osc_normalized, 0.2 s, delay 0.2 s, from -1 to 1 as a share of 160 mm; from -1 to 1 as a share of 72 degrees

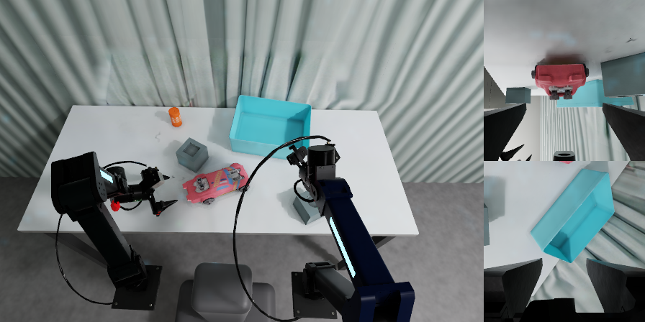R 325 -206 280, 73 10 -67, 50 58 64, 53. L 307 219 100, 40 -77 -49, 90 44 4, 96. Camera -142 -32 1003, 54 0 -84, 4 -100 2

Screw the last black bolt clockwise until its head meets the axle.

[0.000, 0.000, 0.000, 0.000, 0.000, 0.000, -0.12, 0.002, -0.010, -0.009, -0.001, 0.001, -0.002, -1.00]
